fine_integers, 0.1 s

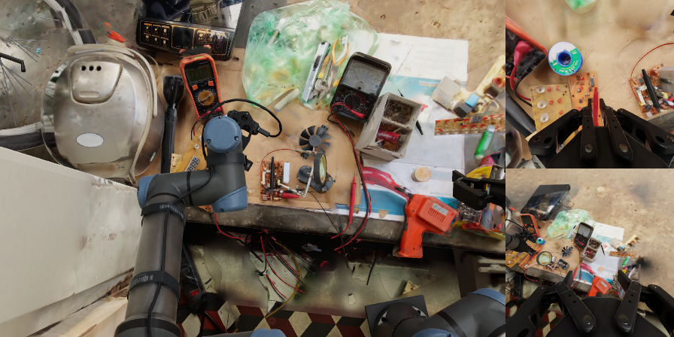R 370 -338 430, 49 -1 -87, -1 -100 1, 88. L 538 97 33, 0 0 -100, -65 -76 1, 19. Camera 352 70 1115, 14 -3 -99, -18 -98 0
37047,-33804,43006,30281,-115,7844,8755,53782,9749,3310,29402,-10940,-56,1856

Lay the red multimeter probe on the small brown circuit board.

37047,-33804,43006,30281,-115,7844,8683,53719,9710,3116,29403,-10930,-60,1888
